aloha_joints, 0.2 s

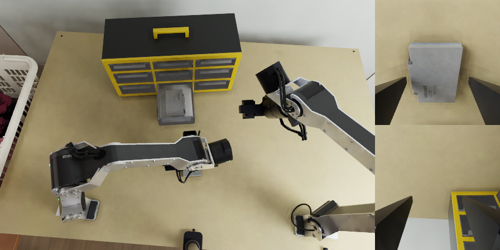R joints 37 87 73 -54 10 26, 300 -170 145, 40 6 -91, -13 99 0, 71. L joints -67 111 75 -50 -15 -78, 168 26 19, 26 4 -97, -16 99 0, 84. Camera -45 22 794, 40 3 -92, 7 -100 0
[-1.171, 1.944, 1.307, -0.871, -0.258, -1.368, 0.96, 0.646, 1.512, 1.282, -0.945, 0.177, 0.462, 0.81]

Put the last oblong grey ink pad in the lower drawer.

[-1.169, 1.954, 1.311, -0.875, -0.257, -1.366, 0.97, 0.646, 1.512, 1.282, -0.945, 0.177, 0.462, 0.82]
